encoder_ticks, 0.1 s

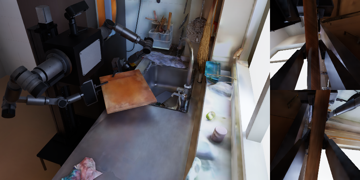R joints 53 -95 -132 -92 132 28 96, 117 100 59, 57 82 8, -20 5 98, 19. L joints -147 -72 -73 -101 106 114 -32, 129 187 63, 21 -98 6, 19 -2 -98, 22. Camera 701 -946 822, -28 78 -56, 94 34 0
2646,972,543,1003,3554,2368,3139,19,374,1225,1223,897,3250,3350,1688,22

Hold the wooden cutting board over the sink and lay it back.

2643,994,551,982,3560,2372,3151,0,371,1199,1216,887,3227,3345,1688,0
